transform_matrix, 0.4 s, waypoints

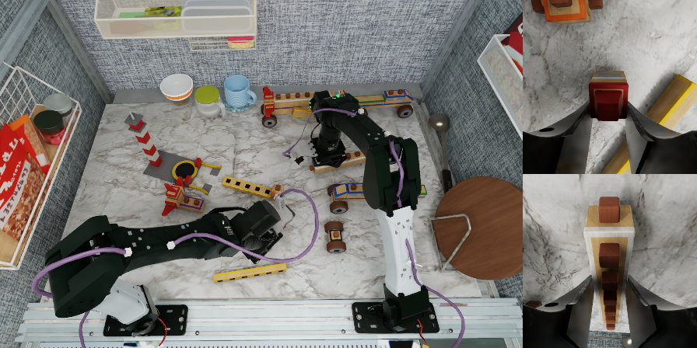R 449 -207 37, -1 1 -100, 97 25 0, 32. L 174 23 34, 33 -39 -86, -77 -64 0, 31. Camera -117 3 859, 54 1 -84, -1 -100 -2
right matrix: -0.251 0.968 -0.006 0.449 0.968 0.251 0.008 -0.207 0.009 -0.003 -1.000 0.037; gripper: 0.032
left matrix: 0.546 -0.772 0.326 0.174 -0.666 -0.636 -0.390 0.023 0.508 -0.004 -0.862 0.034; gripper: 0.031

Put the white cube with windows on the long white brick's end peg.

right matrix: -0.204 0.978 0.048 0.448 0.977 0.200 0.073 -0.190 0.062 0.062 -0.996 0.093; gripper: 0.000
left matrix: 0.546 -0.772 0.326 0.174 -0.666 -0.636 -0.389 0.023 0.508 -0.005 -0.862 0.034; gripper: 0.000
